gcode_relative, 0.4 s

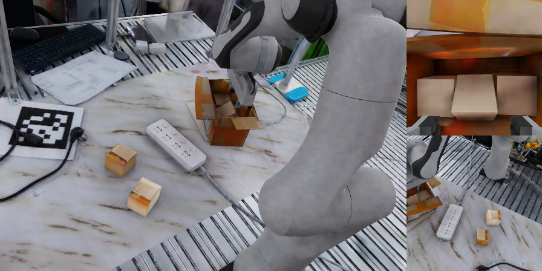R 481 -271 130, -5 1 -100, 90 -42 -5, 63. Camera -90 470 815, 47 -54 -69, -56 -79 24

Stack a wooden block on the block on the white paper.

G91 G1 X0.2 Y0.5 Z-0.2 A-0.1 B-0.1 C0.0 S65.6
